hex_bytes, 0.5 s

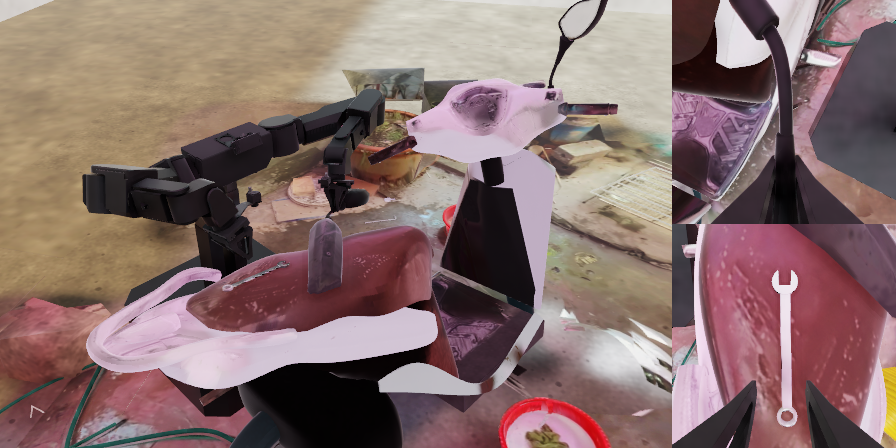R -210 821 1086, 36 93 4, 67 -23 -70, 39. L -2 1038 1607, -3 89 -45, -93 13 33, 14. Base. Camera 1757, 0 56 83, 100 0 0

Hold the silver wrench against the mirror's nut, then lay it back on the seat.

7865DB47E4BB7CE85E9A33E1647B4E89D7D564BFFF800800807
